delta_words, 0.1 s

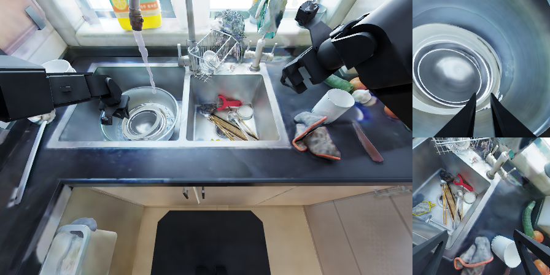R 237 252 343, -5 79 61, 79 -34 51, 99. L -345 532 408, 3 100 -1, -100 3 -3, 21. Base. Camera 655, 0 87 50, 100 0 0

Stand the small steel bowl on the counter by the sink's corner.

R right 0 tipaway 0 close 1 L right 1 away 1 tipaway 0 close 1 B500500500
